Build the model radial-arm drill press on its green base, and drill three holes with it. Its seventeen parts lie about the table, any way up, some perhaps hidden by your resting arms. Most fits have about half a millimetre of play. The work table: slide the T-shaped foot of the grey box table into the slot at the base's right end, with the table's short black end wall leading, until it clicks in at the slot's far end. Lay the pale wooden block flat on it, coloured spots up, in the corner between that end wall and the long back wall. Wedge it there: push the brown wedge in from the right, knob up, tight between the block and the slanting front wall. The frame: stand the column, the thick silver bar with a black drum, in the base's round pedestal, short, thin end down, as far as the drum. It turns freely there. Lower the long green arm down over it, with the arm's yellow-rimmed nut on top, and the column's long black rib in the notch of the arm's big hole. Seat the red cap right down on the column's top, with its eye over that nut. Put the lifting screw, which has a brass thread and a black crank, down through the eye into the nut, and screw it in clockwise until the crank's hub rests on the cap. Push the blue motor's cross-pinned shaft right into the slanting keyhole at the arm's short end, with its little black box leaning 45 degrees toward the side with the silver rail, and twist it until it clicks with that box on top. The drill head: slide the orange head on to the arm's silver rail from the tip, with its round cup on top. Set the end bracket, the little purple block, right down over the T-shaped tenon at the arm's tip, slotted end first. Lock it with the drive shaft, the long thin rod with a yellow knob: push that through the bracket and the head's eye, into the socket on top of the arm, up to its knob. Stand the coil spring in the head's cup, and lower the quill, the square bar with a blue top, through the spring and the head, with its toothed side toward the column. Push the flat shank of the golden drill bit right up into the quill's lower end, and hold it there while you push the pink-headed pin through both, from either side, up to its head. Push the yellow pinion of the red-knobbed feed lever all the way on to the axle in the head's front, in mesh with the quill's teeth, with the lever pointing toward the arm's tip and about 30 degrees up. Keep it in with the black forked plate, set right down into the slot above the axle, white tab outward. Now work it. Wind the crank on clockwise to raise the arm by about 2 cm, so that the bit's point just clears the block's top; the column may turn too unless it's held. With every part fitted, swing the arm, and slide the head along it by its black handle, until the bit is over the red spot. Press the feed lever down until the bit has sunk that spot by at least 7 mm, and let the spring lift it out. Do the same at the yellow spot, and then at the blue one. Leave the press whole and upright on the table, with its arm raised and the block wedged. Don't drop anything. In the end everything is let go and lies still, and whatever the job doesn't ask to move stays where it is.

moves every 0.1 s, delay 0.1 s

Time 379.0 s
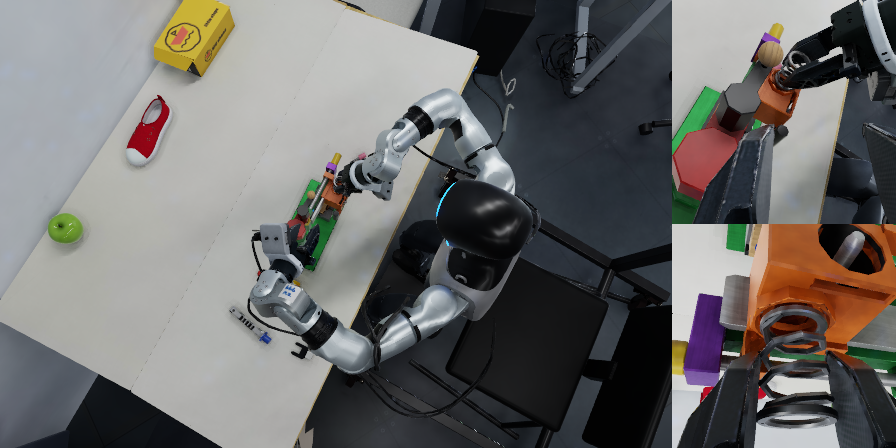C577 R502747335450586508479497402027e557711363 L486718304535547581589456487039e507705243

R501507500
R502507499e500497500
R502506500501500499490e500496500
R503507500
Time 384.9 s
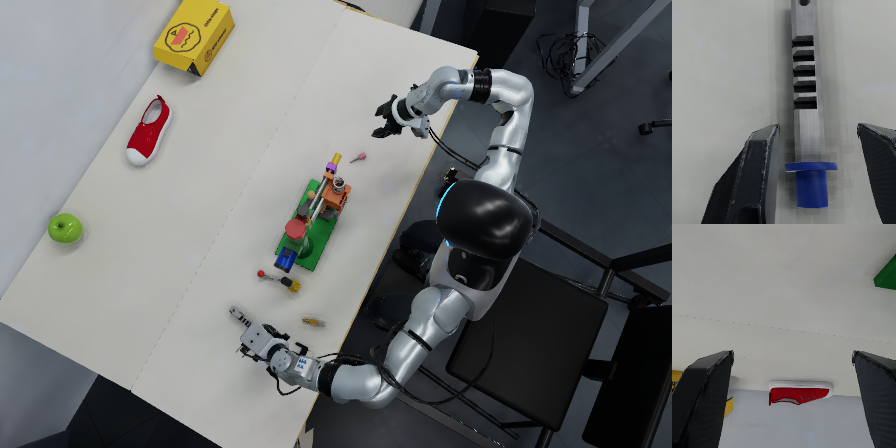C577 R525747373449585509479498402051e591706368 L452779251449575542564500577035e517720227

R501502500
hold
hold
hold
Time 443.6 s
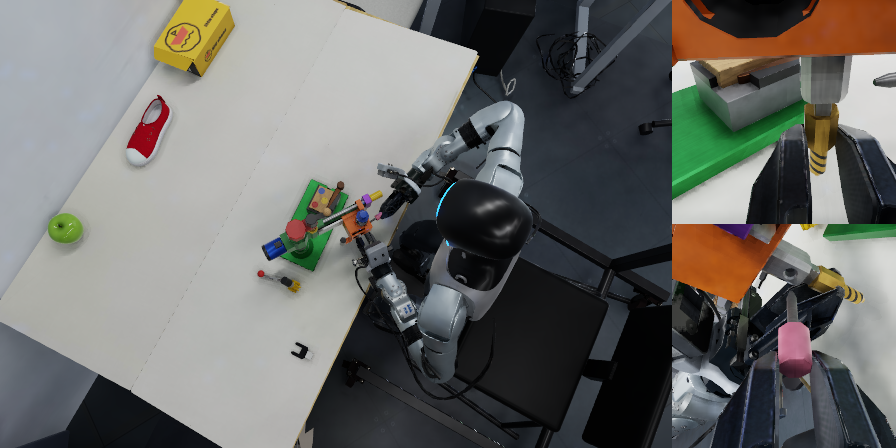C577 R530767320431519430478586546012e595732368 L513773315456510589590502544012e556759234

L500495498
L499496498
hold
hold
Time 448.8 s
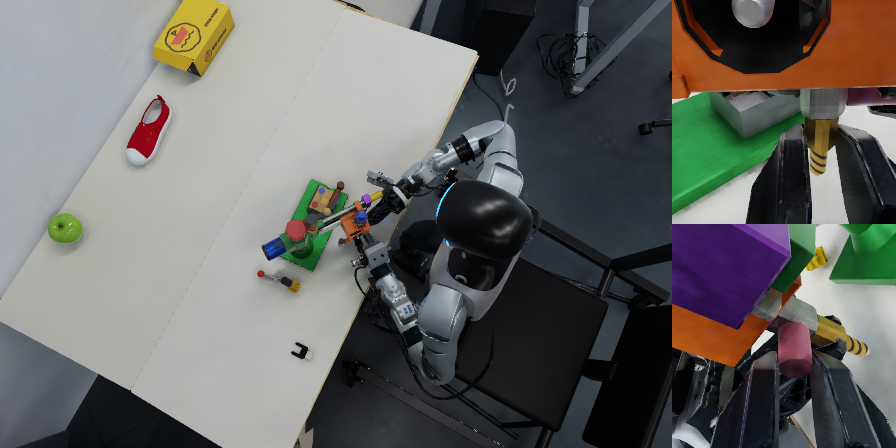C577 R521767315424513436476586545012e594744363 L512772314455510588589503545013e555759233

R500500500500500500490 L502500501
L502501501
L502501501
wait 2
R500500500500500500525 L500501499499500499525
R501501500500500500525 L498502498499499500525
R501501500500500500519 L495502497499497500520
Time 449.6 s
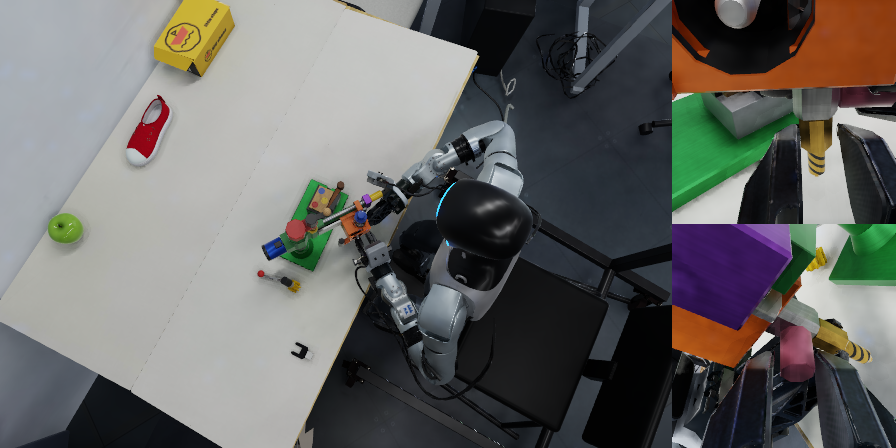C577 R521767315424513436476586546032e594744363 L514772315458511590591502542033e555759233

R502501499 L492502495499496501500
R502501499 L492502496499496501500
R501501499 L492502496499496501500
R501501499 L492502496499496501500
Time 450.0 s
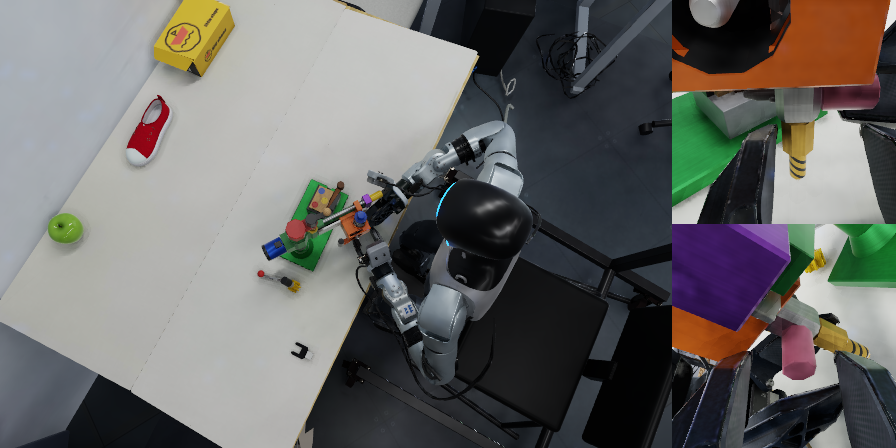C577 R521767315424513437476586546035e594744362 L514772315458511590591502542037e556759233

R501501499 L492501496499496501500
L493500496499497501500
L496500498
L498500499
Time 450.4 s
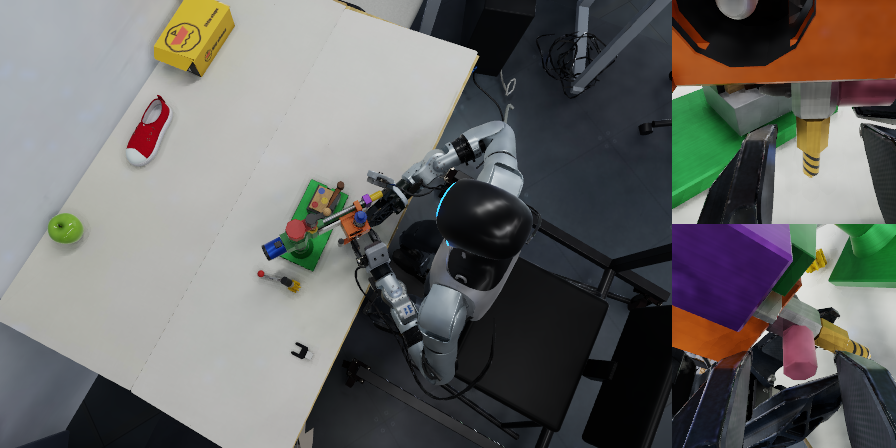C577 R521767315424512436476586546035e594744362 L512773314455511589589503545037e555759233

hold
hold
hold
R510499508 L505499488
R520497516 L510497476499500499500
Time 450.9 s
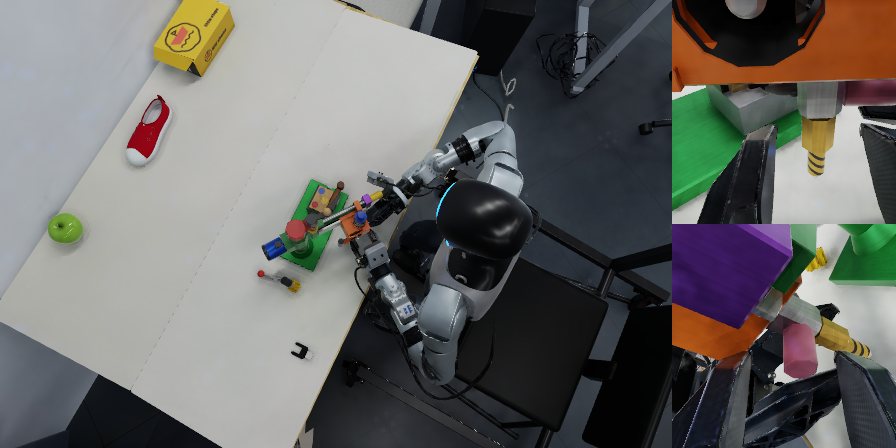C577 R522767315424513436477586546035e596743363 L512773313455512588589503545037e555757231

R525492519504501506500 L499495469496501494500
R522486517507501514500 L484491470493501490500
R515487511507501514500 L480494478493501490500
R512488509509501515500 L476496479492500487500
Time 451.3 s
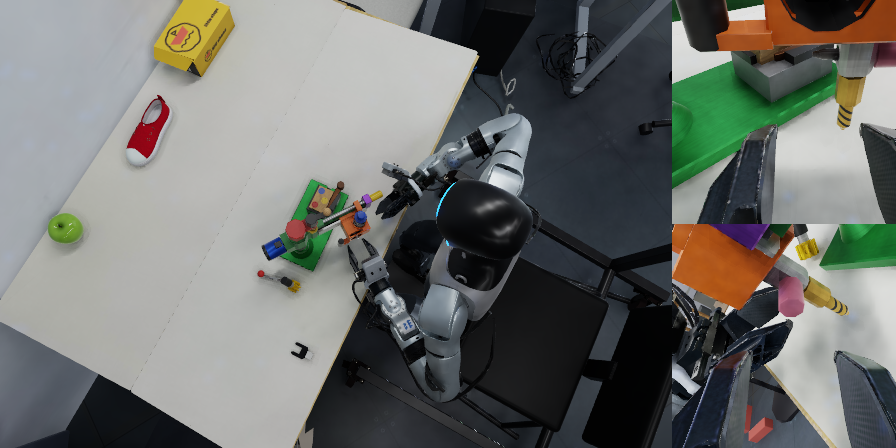C577 R531766322422511438471581551035e603737363 L510771303457522588590500544037e554751224

R513488507510502517500 L471498479490500485500
R510491506509501514500e515497494 L476498482491500488500
R510490506509501515500 L475498482491500488500
R511489507510501516500 L471498479490500486500
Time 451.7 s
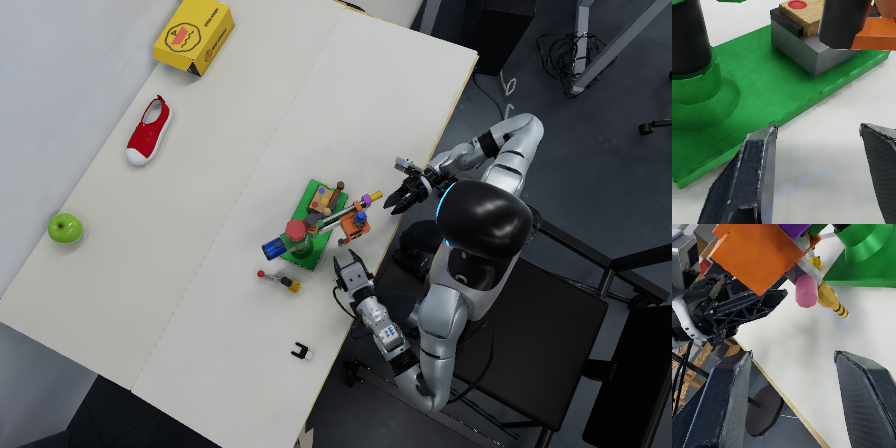C577 R535764323420505440460571558035e608735361 L502771297462538585590492544037e545746220

R510493507509501513500 L474498482491500489500
R511492507510502514500 L472499479491499487500
R513492507510502515500 L469498477490499486500e469474499
R512493506508502512500 L471498479491499489500e473476500
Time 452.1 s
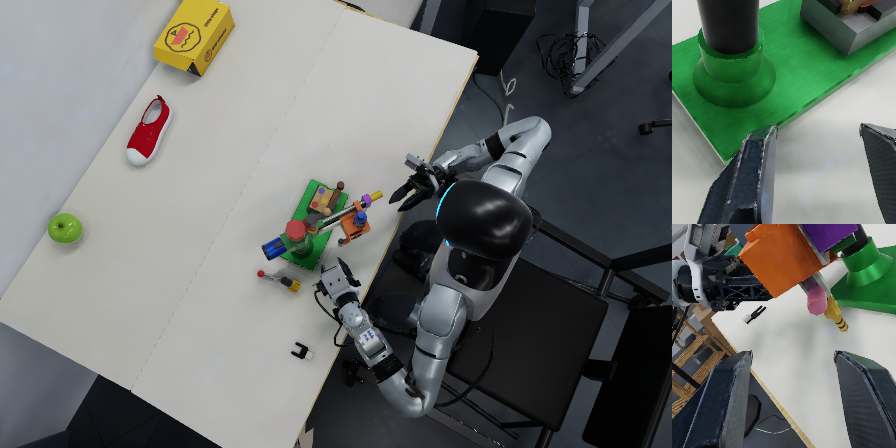C577 R540762325419499442452558566035e611734359 L493771291471553580589484542037e536739219

R511493506509501513500 L471496479491498488500
R514493507510501514500 L468496478490499487500
R512495506509501512500 L470496480491499490500
R512493506509502513500 L472500477491498487500
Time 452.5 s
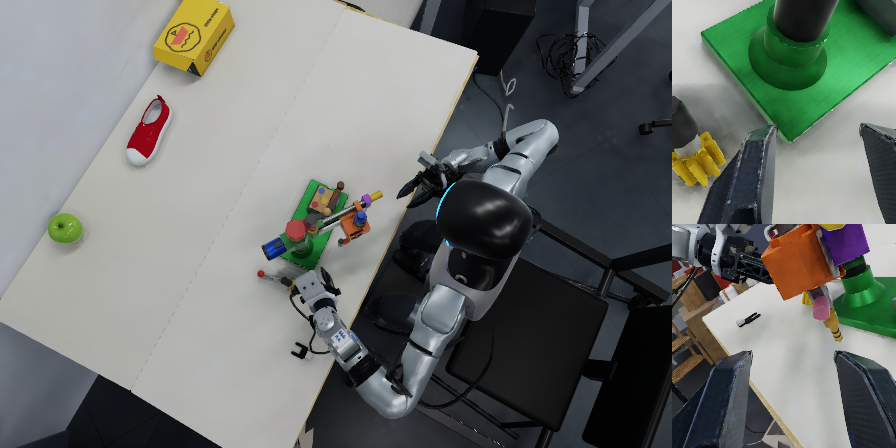C577 R544761328418493443446543572035e615733357 L484770285480565573587478543037e526732222

R513493506509502514500 L471499476490498486500
R513495505508502512500 L471497477490498489500
R511495505508501511500 L476502476490497489500
R510496504507501509500 L479502477491497490500
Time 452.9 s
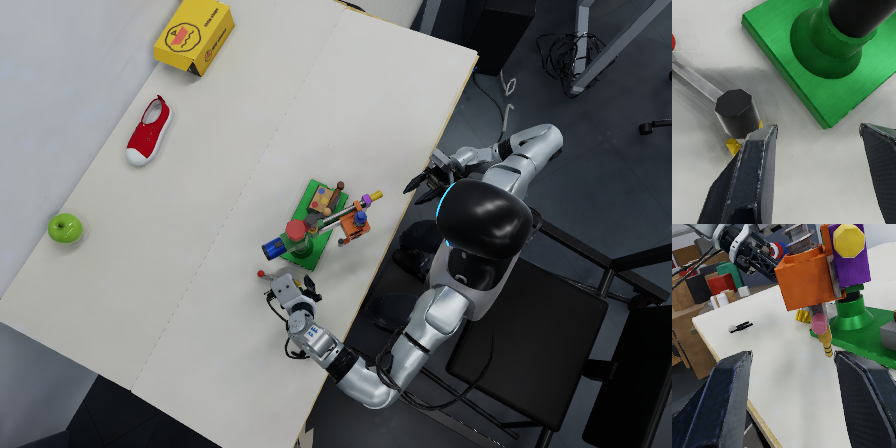C577 R548759329419486443442528576035e617734355 L477770281492574567585469544037e518727227

R510497504506501508500 L478499479492497492500
R509497503505501507500 L482501481493497493500
R508498503504501506500 L484500485494498494500
R505499502503501503500 L488499489497497497500
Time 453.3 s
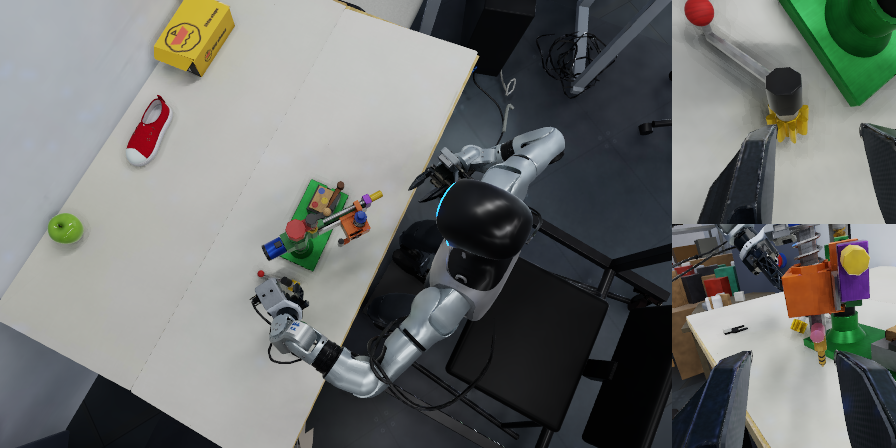C577 R550757330420482443440517578035e618735354 L472770277499580561582466546037e513726231

R506499502503501504500 L492498492498497499500
R507499502504501505500 L495496495
R509498504504501506500 L493494498
R509498504505501506500 L493493499502498502500
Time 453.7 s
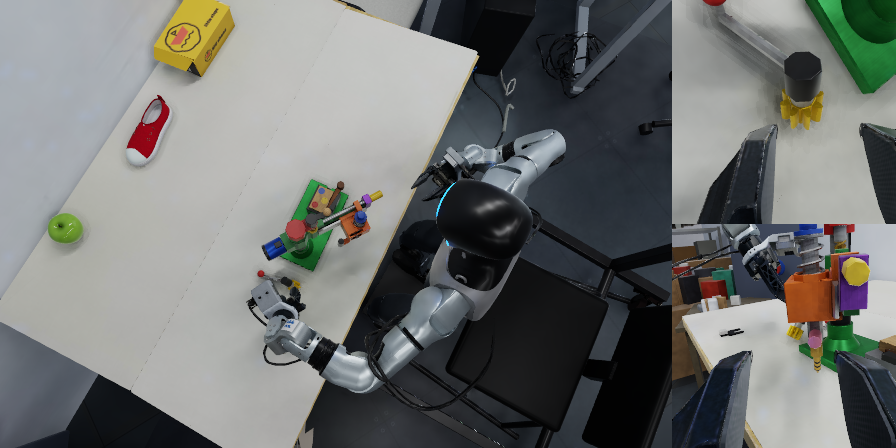C577 R552757331421479442440509579035e619736352 L471772275501581558581465547037e512725233

R509498504505501506500 L493493499502498502500
R506499503503502505500 L494493500
R504500501e504502495 L496494500
R503501500 L497497499
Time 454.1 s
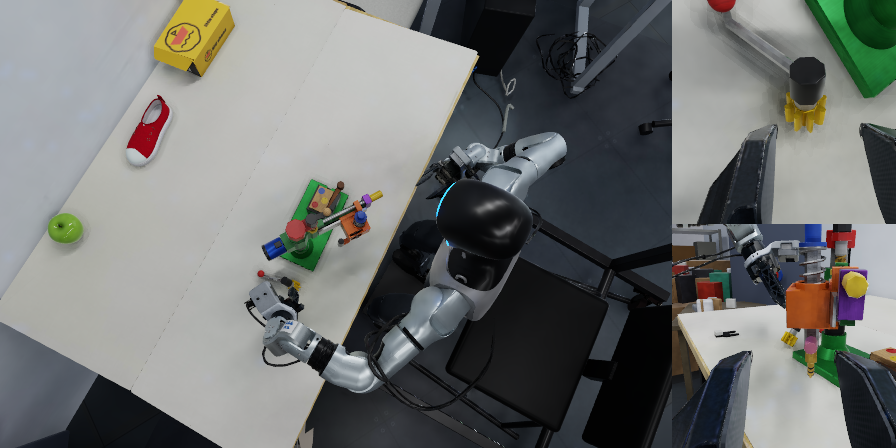C577 R554756332421477443441503580035e619736351 L470770275499580559581465548037e512725233

R502501500 L499498499
L499499500
L500500500
hold
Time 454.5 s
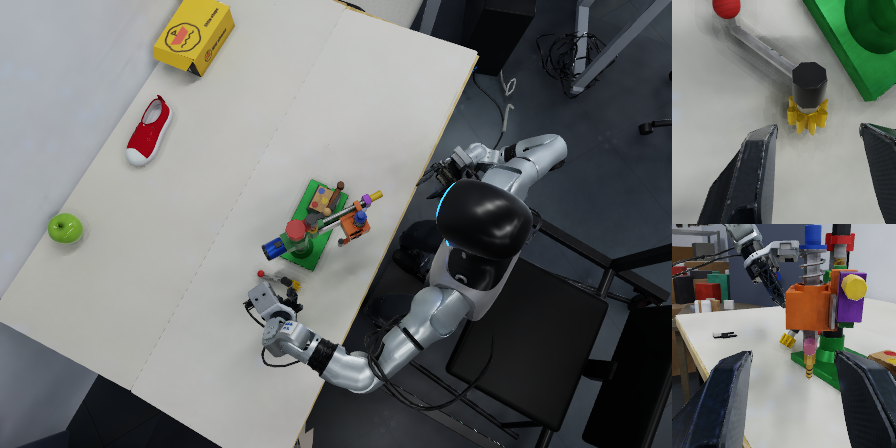C577 R554756332421477443441503581035e620736351 L469770275498580560581466548037e512725233

hold
hold
hold
L501503502
L500506504
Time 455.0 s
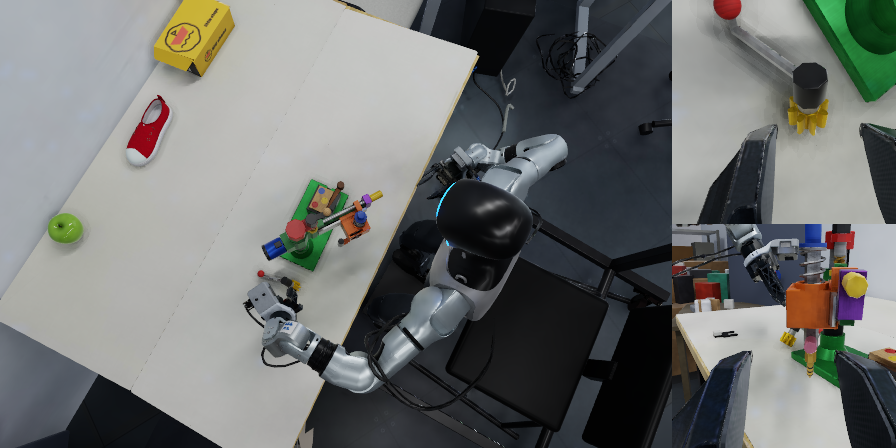C577 R554756332421477443441503581035e620736351 L469770275498580560581466548037e512725233

L500507505
L500508505
L499506503
L499506504
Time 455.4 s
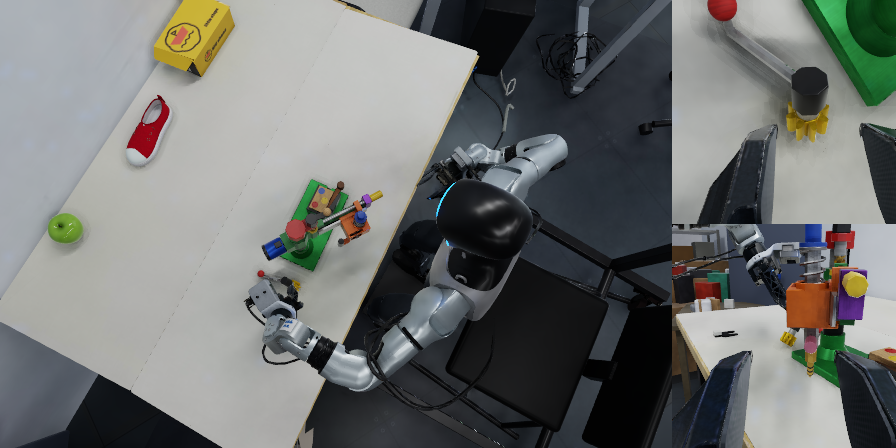C577 R554756332421477443441503581035e620736351 L470772276499580560581465548037e511727234

L499507504
L500508505
L500508505
L500506504
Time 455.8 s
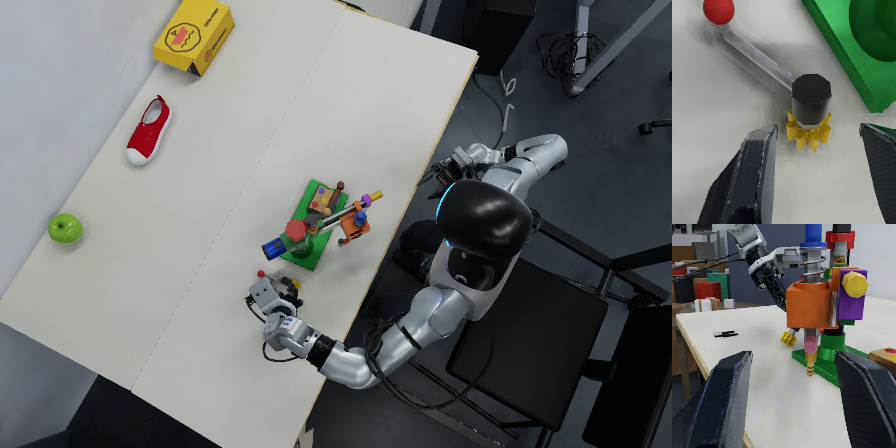C577 R554756332421477443441503581035e620736351 L469774278499580560581466548037e511728235

L499506504
L499507504
L499508505
L499507506
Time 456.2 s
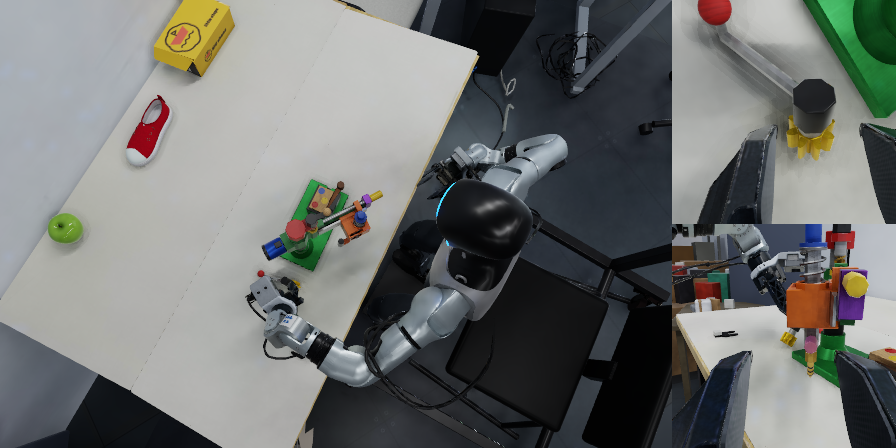C577 R554756332421477443441503581035e620736351 L469776279499580560581465548037e510729236

L499505505
L499505505
L499506505
L499507506
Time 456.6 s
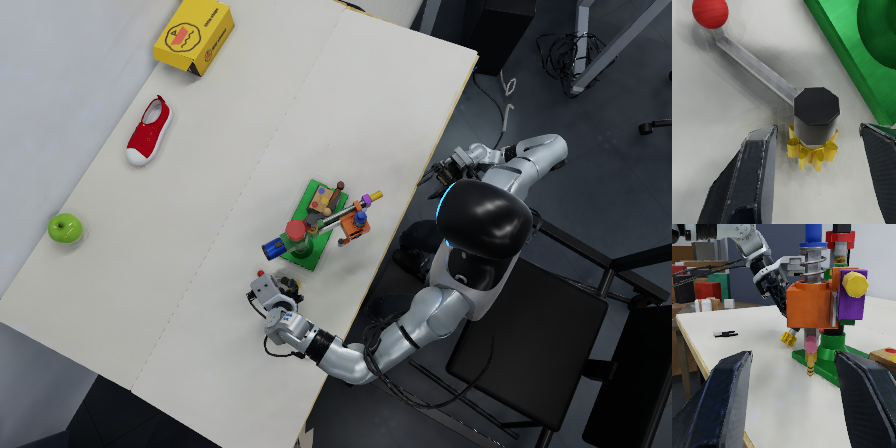C577 R554756332421477443441503580035e620736351 L469778281499580560581465548037e510731237

L499507506
L499505505
L500503503
L500501502
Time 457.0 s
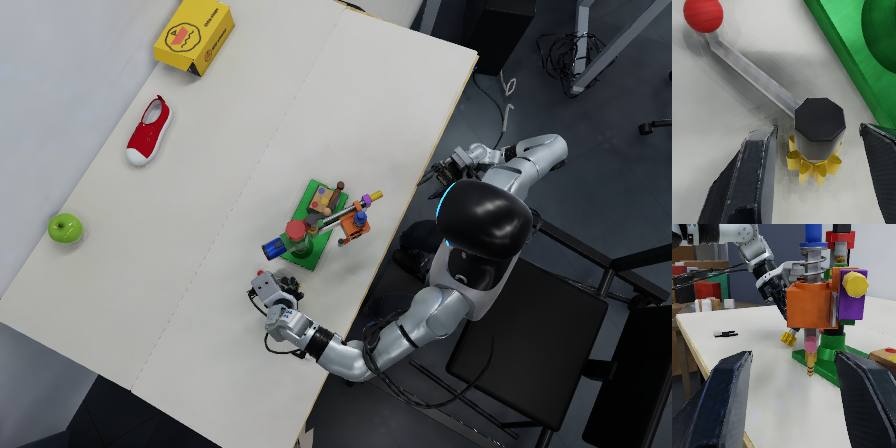C577 R554756332421477443441503580035e620736351 L469780282499580560580465548037e510732238

hold
hold
hold
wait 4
L500500500500500500463
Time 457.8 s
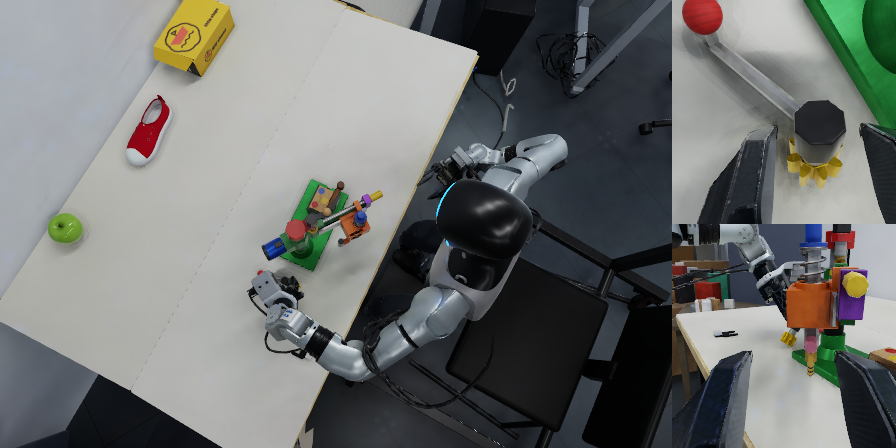C577 R554756332421477443441503580035e620736351 L469780282499580559581466548037e510732238

L499500500500500500463
L499500500500500500477
L500500500500500500481
L500500499500500500481
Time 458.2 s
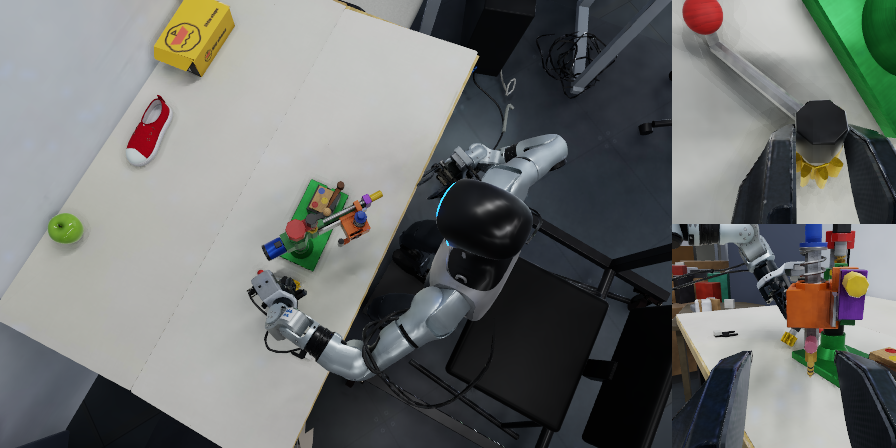C577 R554756332421477443441503580035e620736351 L469780282499580560581466548020e510731237

L500500499500500500481
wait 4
L501489498499499502490
L503478497498500504490
L508476494495501511490
L513480494493502516490
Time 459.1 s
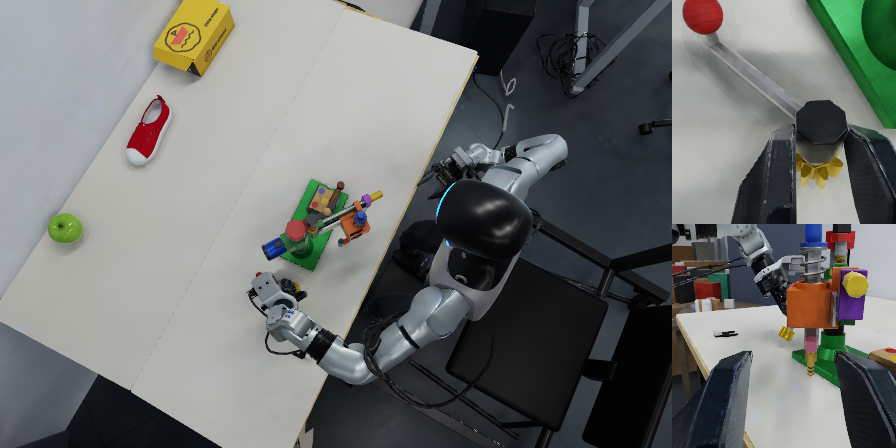C577 R554756332421477443441503580035e620736351 L470776280494583556582473550020e512730234

L516485494492503520490
L514485499493504522490
L512487500493504523490
L510487500493504524490
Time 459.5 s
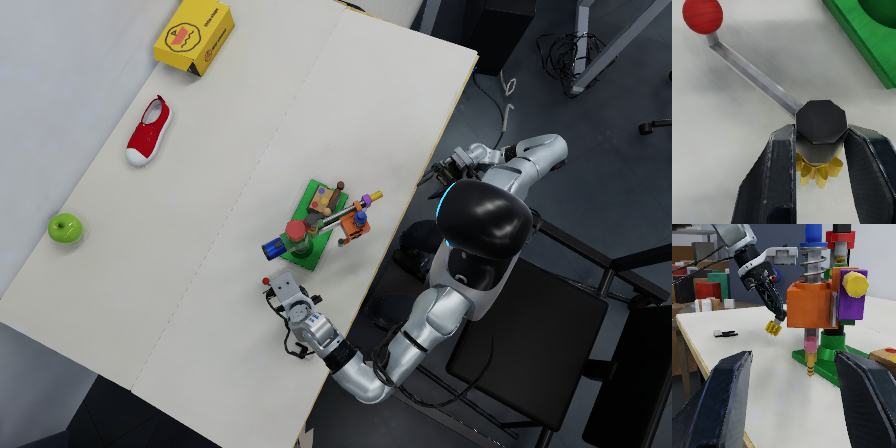C577 R554756332421477443441503580035e620736351 L476773276477586546587497549020e518728226

L510488499493505524490
L509488500493505525490
L508488500494505525490
L508489500494506525490
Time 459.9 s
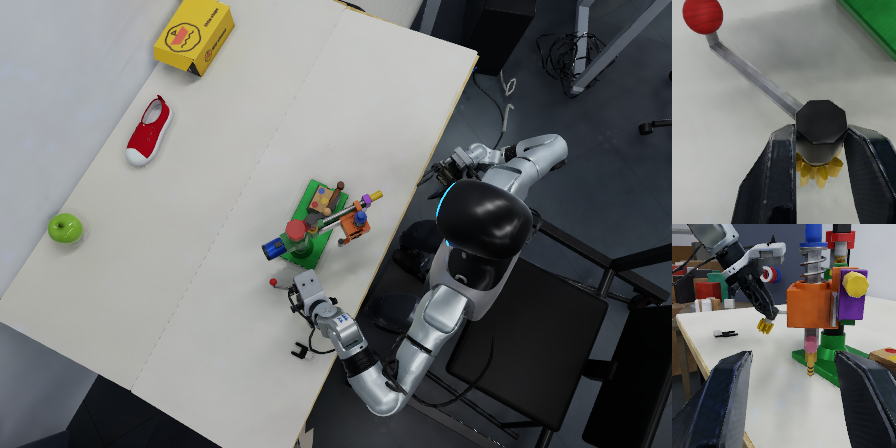C577 R554756332421477443441503580035e620736351 L481771274457581539587525543020e524727221

L509490500494506524490
L507489501494506525490
L508490501494507524490
L509492500494508524490
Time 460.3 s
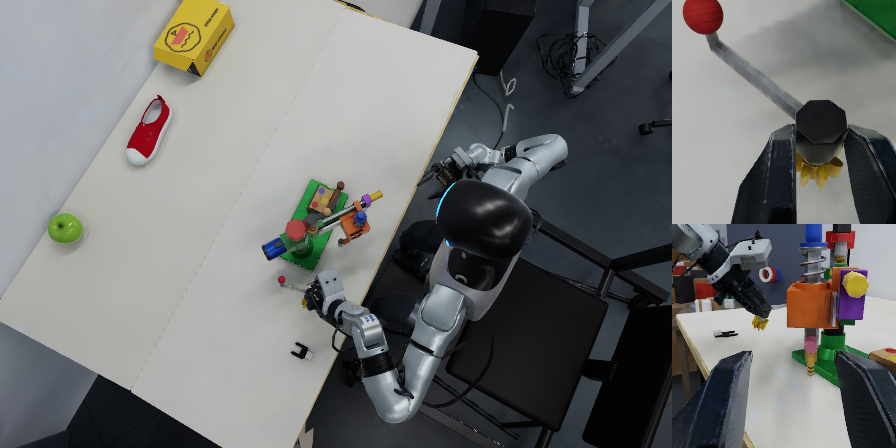C577 R554756332421477443441503580035e620736351 L484769274440571537579551533020e528726219

L511494500494508523490
L511494501495509524490
L513495501495510522490
L515500499498510519490
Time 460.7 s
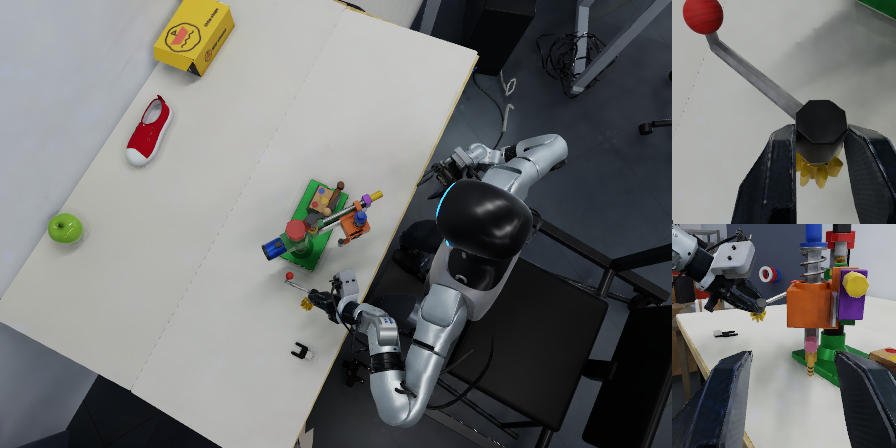C577 R554756332421477443441503580035e620736351 L487765274425554539564575519020e529720218

L512503498499506511490
L509503499500503504490e498501501
L505502499e497497502
L504504498
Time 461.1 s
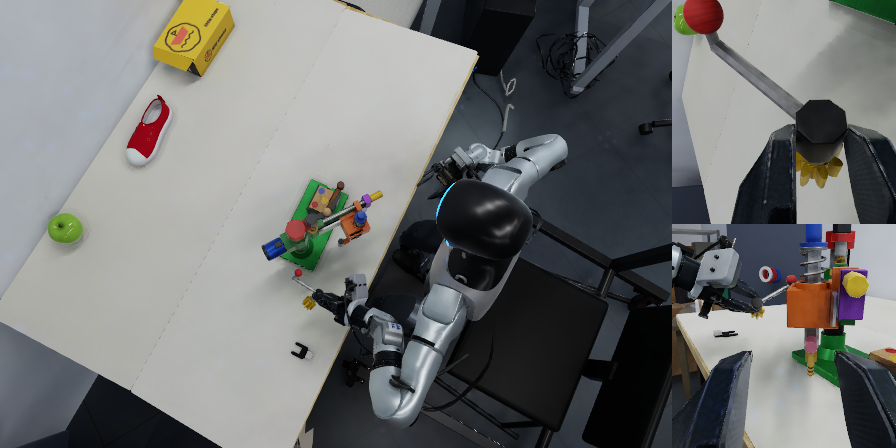C577 R554756332421477443441503580035e620736351 L489764274422545544556582515020e527716219

L505506497
L503504498
L502502498
hold
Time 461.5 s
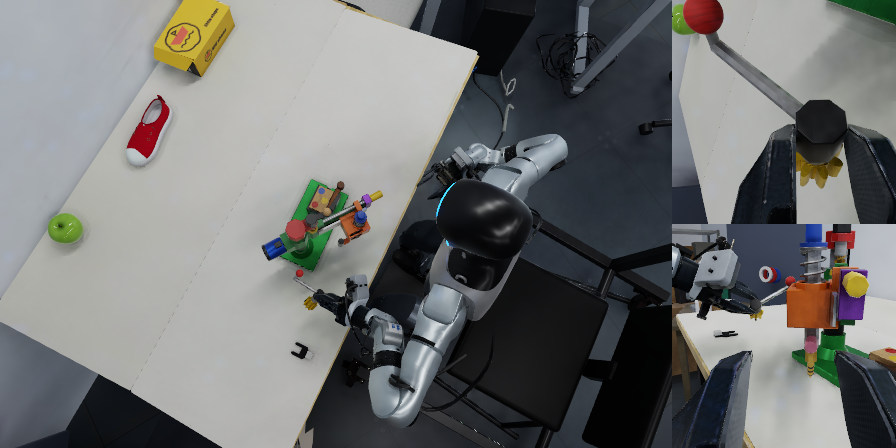C577 R554756332421477443441503580035e620736351 L490766273422547543557581515020e527716220

hold
hold
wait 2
L507499496501504502490
L513499491501509504490
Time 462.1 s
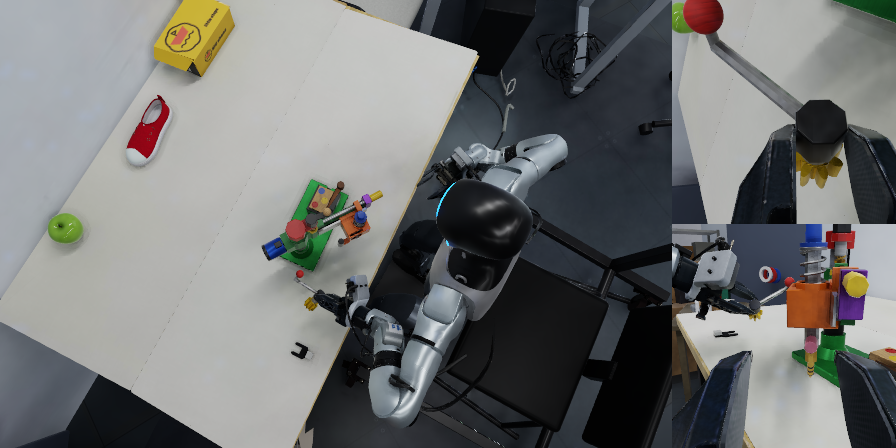C577 R554756332421477443441503580035e620736351 L492766272423547544557581513020e526712221

L517496490502515507490
L518493494504519509490
L519493496504521509490
L520495496503522509490
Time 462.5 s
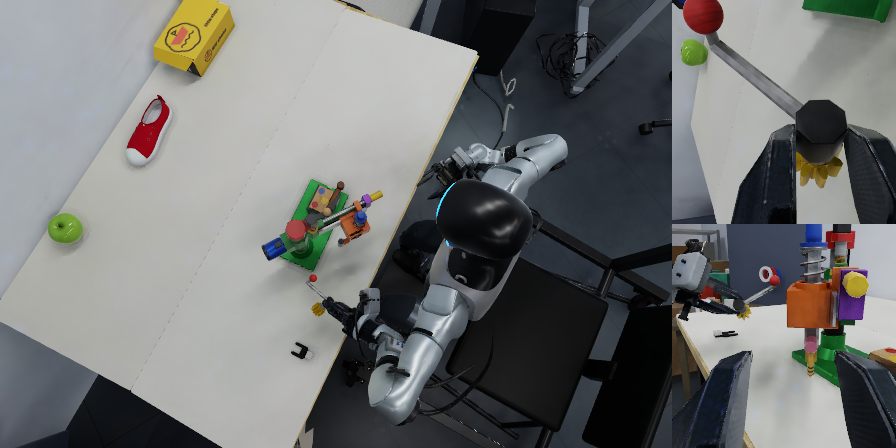C577 R554756332421477443441503580035e620736351 L497765269429540558552585505020e525706224

L519496497502522508490
L519497498501522508490
L518497499500522508490
L518498499500522508490
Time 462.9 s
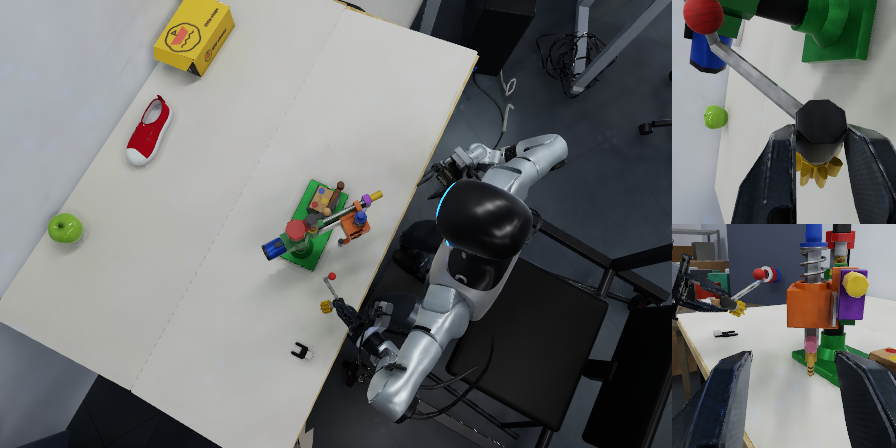C577 R554756332421477443441503580035e620736351 L503762269443531576542590495020e524705225

L517498500500522508490
L517499501500522508490
L516499503500521508490
L515498504500521509490
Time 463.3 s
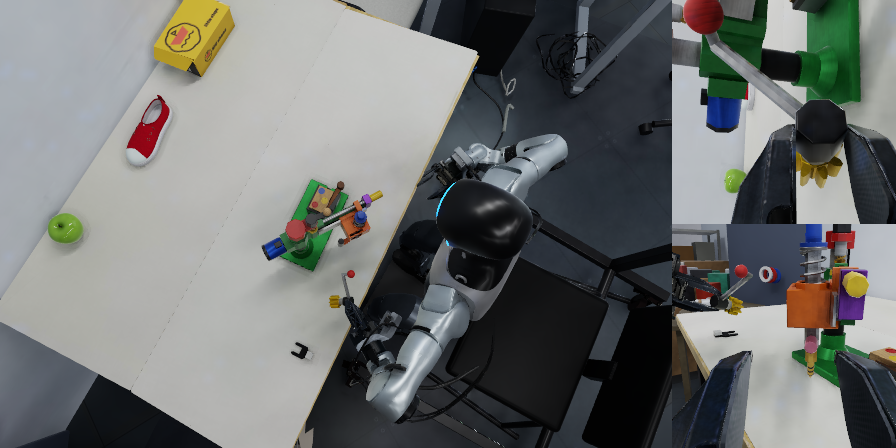C577 R554756332421477443441503580035e620736351 L509761271462526589531594486020e524705224

L514498505501521509490
L513498506501521509490
L512498508501521509490
L511499509499522509490
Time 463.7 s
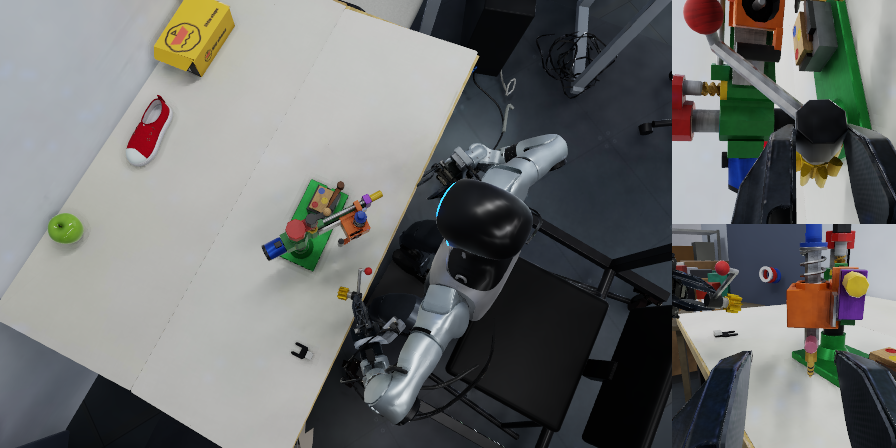C577 R554756332421477443441503580035e620736351 L514759274483520597517597483020e525706223

L510499510499521509490
L509499511500521509490
L509499513500521508490
L508499514500521508490
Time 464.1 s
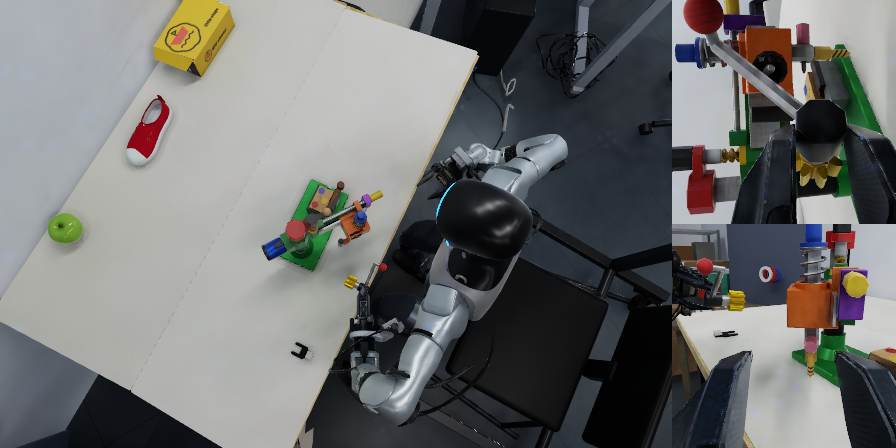C577 R554756332421477443441503580035e620736351 L519758279510517598500598483020e525710222

L507500515499521509490
L505500516499521509490
L504500518499520509490
L503500518498519508490
